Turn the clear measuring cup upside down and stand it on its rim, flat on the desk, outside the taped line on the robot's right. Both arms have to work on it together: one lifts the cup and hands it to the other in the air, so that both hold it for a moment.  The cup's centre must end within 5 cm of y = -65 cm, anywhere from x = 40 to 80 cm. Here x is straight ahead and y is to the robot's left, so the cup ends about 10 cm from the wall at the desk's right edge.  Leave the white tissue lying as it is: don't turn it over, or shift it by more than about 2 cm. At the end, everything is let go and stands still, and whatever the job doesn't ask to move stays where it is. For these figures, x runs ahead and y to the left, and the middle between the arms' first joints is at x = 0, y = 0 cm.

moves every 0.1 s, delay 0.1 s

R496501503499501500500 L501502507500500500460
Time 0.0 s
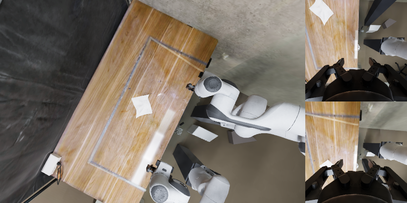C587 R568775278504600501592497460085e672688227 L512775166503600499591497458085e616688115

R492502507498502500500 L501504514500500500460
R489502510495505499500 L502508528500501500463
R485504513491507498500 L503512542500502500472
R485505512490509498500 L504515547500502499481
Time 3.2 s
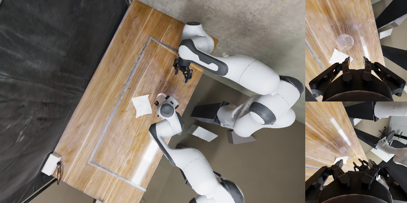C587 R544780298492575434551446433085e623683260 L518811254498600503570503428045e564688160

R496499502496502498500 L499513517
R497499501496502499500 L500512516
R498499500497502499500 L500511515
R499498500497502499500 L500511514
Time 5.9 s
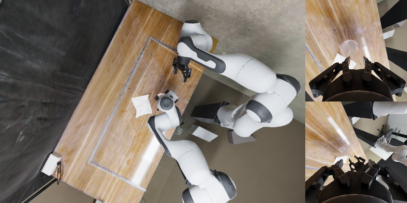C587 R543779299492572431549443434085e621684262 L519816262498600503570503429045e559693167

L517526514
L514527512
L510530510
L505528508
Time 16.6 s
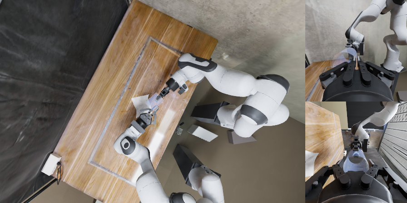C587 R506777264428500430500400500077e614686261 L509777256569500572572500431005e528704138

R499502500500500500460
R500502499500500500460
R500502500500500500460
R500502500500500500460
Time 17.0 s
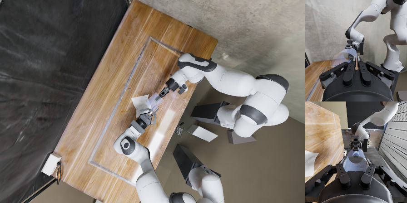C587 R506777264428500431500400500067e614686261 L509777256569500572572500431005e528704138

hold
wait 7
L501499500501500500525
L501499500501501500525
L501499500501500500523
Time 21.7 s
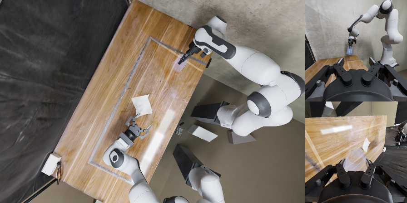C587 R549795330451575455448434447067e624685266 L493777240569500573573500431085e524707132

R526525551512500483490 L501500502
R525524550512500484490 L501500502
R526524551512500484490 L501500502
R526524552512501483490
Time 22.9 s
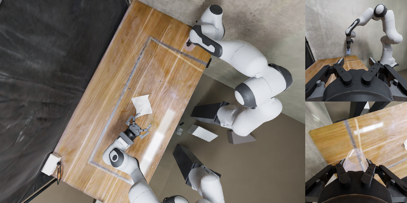C587 R569809367485598489430482431067e614691275 L493777240569500572572500431085e524708133

R519544538508500487490
R518547535507500488490
R515548528505500490490
R512544522504500492490
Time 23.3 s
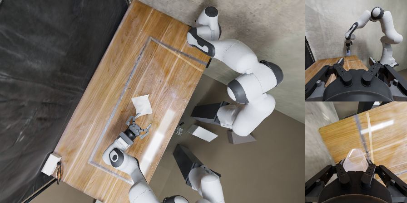C587 R573818376494600497429494430067e609695280 L493777240569500572572500431085e524708133

R509539518502500494490
R507533515502500496490
R505528513
R504524511
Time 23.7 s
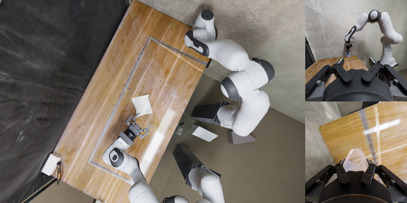C587 R575828378499600500429499430067e604700283 L493777240569500572572500431085e524708133

R503522510
R503520509
R503520509
R503520508
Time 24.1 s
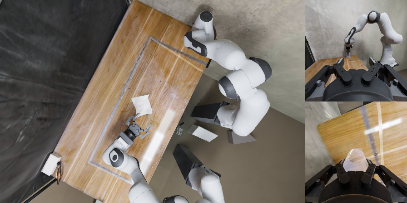C587 R575831379499600500428500430067e603702285 L493777240569500572572500431085e524708133

R503520508
R503517508
R503515508
R503512508
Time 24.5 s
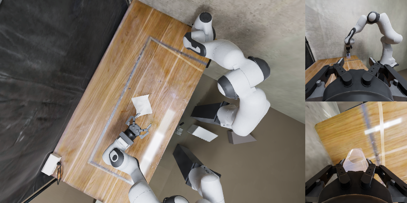C587 R575834379500600500428500431067e602703286 L493777240569500572572500431085e524708133

R503511508
R503510507
R503511507
R503510506
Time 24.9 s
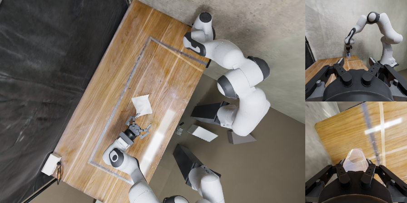C587 R575834380499600500428500430067e602704286 L493777240569500572572500431085e524708133

R502508505
R501506503
R501506501
R501505499
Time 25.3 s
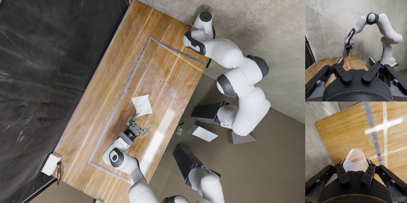C587 R575835381499600501429500430067e601705288 L493777240569500572572500431085e524708133

R501505498
R501505498
R501505498
R501505498
R501505498
R501505498
R501505498
R501503498499500499518
R501500498499500499518
R501500498499500499518
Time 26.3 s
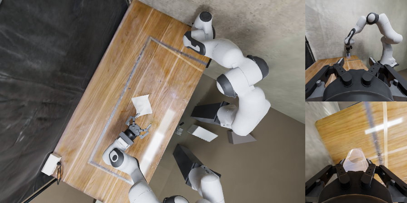C587 R576835381499600501429500430070e601705288 L493777240569500572572500431085e524708133

R501499498499500499512
R500485499
R499473499
R499451497
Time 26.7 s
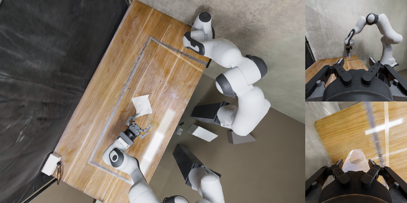C587 R576837382500600500429500430085e601705288 L493777240569500572572500431085e524708133

R500432493
R498419483
R495413473
R497434472
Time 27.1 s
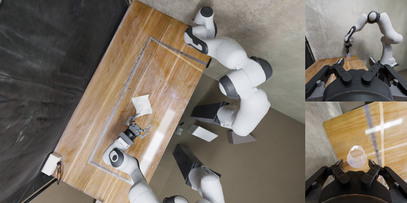C587 R574823384499600501430500429085e604701285 L493777240569500572572500431085e524708133

R498449469
R502462467498502499500
R507476471498502498500
R509483475498502498500
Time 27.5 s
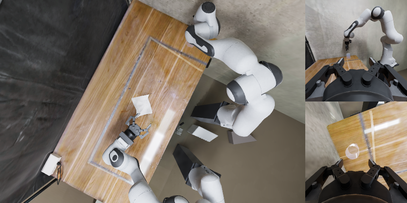C587 R570809380498600502430500429085e609695278 L493777240569500572572500431085e524708133

R510488479498502498500
R511491482498503497500
R510491483498503497500
R507490485
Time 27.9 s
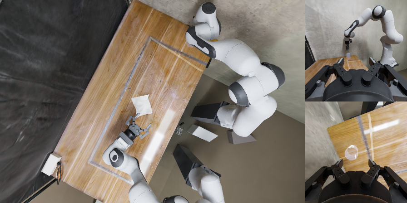C587 R571807378499600501429500429085e610693276 L493777240569500572572500431085e524708133

R503491489
R502493494
R501497498
hold
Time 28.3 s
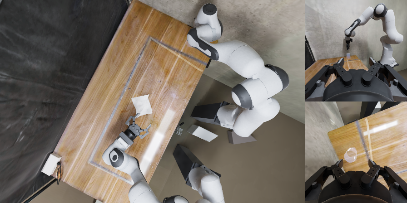C587 R572805374500600500428500430085e612691274 L493777240569500572572500431085e524708133

R500502503
R499503503
R499502503
R499502503
R499502503
R499502503
R499502503
R499502504
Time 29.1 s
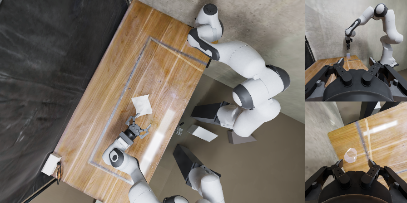C587 R573805373500600499428500430085e613691273 L493777240569500572572500431085e524708133

R498501504
R498500504
R498499504
R498499503
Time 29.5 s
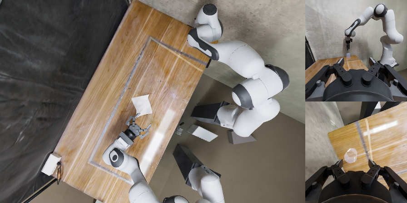C587 R573805374500600499428500430085e613691274 L493777240569500572572500431085e524708133

R499500502
hold
hold
hold
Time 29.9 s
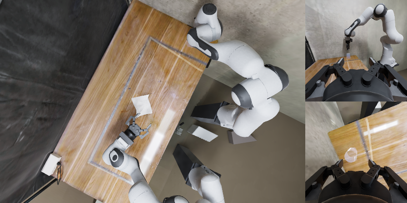C587 R573805374501600500428500430085e612691274 L493777240569500572572500431085e524708133

hold
hold
hold
hold
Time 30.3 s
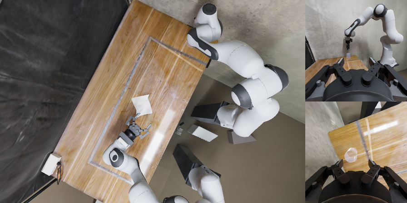C587 R573805374501600500428500430085e612691274 L493777240569500572572500431085e524708133

hold
hold
hold
hold
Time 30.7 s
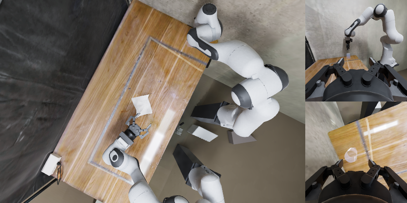C587 R573805374501600500428500430085e612691274 L493777240569500572572500431085e524708133

hold
hold
hold
hold
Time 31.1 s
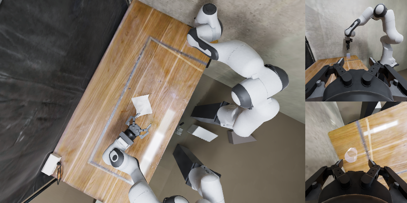C587 R573805374501600500428500430085e612691274 L493777240569500572572500431085e524708133

done
